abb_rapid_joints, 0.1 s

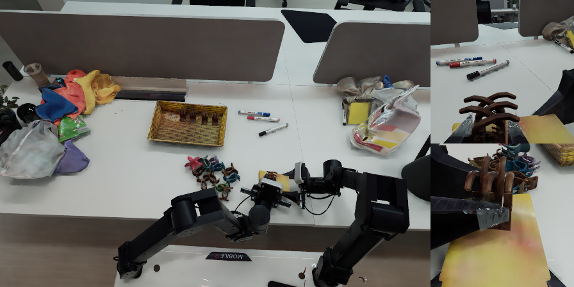R joints -9 101 46 -34 -71 -89, 287 -178 59, 14 93 -34, 99 -16 -3, 60. L joints -72 132 63 75 -56 8, 292 -138 91, 96 -27 -1, -27 -96 -3, 19. Camera -113 45 896, 56 2 -83, 5 -100 1
T_ROB_R: MoveAbsJ [-9.0,100.8,46.3,-34.2,-70.8,-89.3], vmax, fine, tool0;
T_ROB_R: g_MoveTo 60.2;
T_ROB_L: MoveAbsJ [-72.5,132.5,63.4,74.7,-56.4,8.1], vmax, fine, tool0;
T_ROB_L: g_MoveTo 19.2;

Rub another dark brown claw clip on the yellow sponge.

T_ROB_R: MoveAbsJ [-9.2,100.9,46.3,-33.9,-68.8,-89.6], vmax, fine, tool0;
T_ROB_R: g_MoveTo 21.0;
T_ROB_L: MoveAbsJ [-72.4,134.5,63.5,78.5,-56.0,9.5], vmax, fine, tool0;
T_ROB_L: g_MoveTo 14.1;
